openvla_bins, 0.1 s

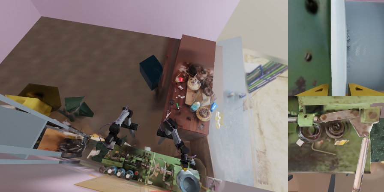R -288 470 1331, -10 79 60, -97 -20 10, 93. L 383 693 1284, -4 90 -43, 2 -43 -90, 10. Camera 1713, 0 -44 -90

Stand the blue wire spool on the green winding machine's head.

128 128 128 128 128 128 255 128 128 128 128 128 128 0
